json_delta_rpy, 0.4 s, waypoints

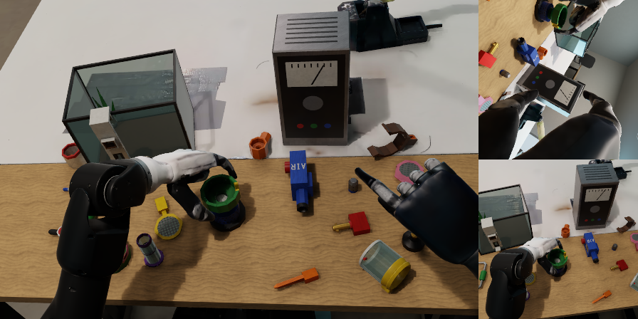R 395 -209 187, 58 73 -36, -6 48 88, 57, tips -18 66 182, -20 143 190, -26 87 129, -44 91 126, -64 96 121. L 443 25 65, -13 -49 -87, 97 -25 0, 73, tips 9 81 159, 8 176 161, 19 114 109, 37 109 105, 54 114 103. Camera 12 -189 710, 60 23 -76, 19 -97 -14

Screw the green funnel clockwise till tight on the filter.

{"right": {"grip": 0.74, "thumb": {"thumb_x": -0.1, "thumb_y": 0.7, "thumb_z": -0.1}, "index": {"index_x": -0.1, "index_y": -0.5, "index_z": 0.0}}, "left": {"position": {"x": 5.2, "y": 6.2, "z": 1.7}, "rotation": {"roll": 0.4, "pitch": -0.1, "yaw": -16.6}, "grip": 1.00, "thumb": {"thumb_x": 0.1, "thumb_y": 0.6, "thumb_z": 0.0}, "ring": {"ring_x": 0.0, "ring_y": 0.0, "ring_z": -0.1}}}
